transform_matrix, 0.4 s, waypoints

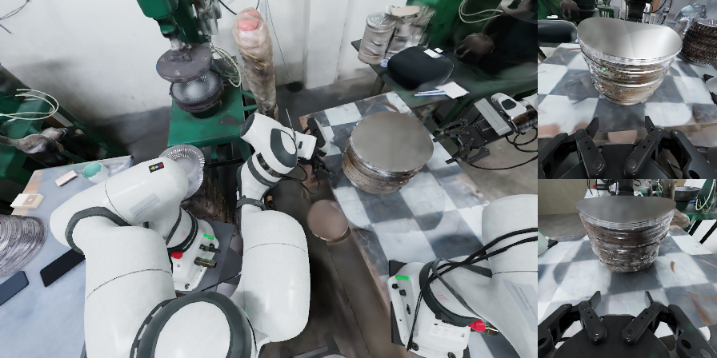R 447 -427 52, -21 70 -68, 96 29 0, 90. L 335 -64 60, 21 -68 -71, -91 -39 10, 90. Camera -99 -9 708, 46 19 -87, 21 -97 -10
right matrix: -0.199 0.957 -0.214 0.447 0.654 0.292 0.698 -0.427 0.730 -0.001 -0.683 0.052; gripper: 0.090
left matrix: 0.349 -0.913 0.212 0.335 -0.623 -0.395 -0.676 -0.064 0.700 0.104 -0.706 0.060; gripper: 0.090

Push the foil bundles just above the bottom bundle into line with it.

right matrix: -0.194 0.963 -0.186 0.451 0.678 0.269 0.684 -0.444 0.709 0.007 -0.705 0.065
left matrix: 0.218 -0.951 0.219 0.330 -0.672 -0.309 -0.673 -0.036 0.708 -0.001 -0.706 0.069
